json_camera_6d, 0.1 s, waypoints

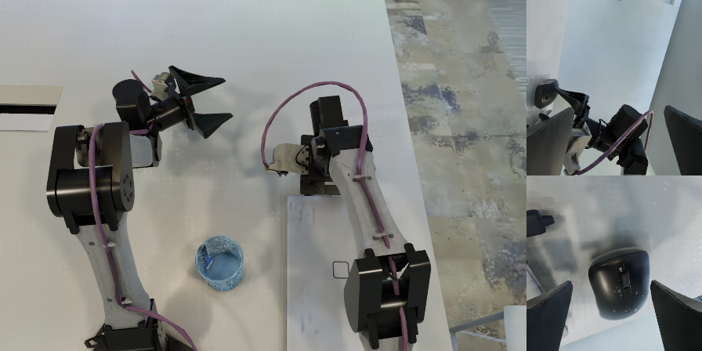R 164 -9 881, 1 16 99, 4 -99 16, 76. L -88 -163 832, 83 -47 30, -12 -68 -72, 86. Camera 807, 0 -48 -88
{"right": {"position": [0.164, -0.009, 0.881], "rotation": [-0.999, -0.036, 0.017, 0.038, -0.986, 0.163], "gripper": 0.076}, "left": {"position": [-0.088, -0.163, 0.832], "rotation": [-0.546, -0.562, 0.621, -0.120, -0.681, -0.722], "gripper": 0.086}}

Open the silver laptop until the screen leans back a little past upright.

{"right": {"position": [0.184, 0.002, 0.818], "rotation": [-0.931, -0.364, 0.029, 0.365, -0.922, 0.132], "gripper": 0.076}, "left": {"position": [-0.087, -0.163, 0.831], "rotation": [-0.536, -0.570, 0.623, -0.121, -0.678, -0.725], "gripper": 0.087}}
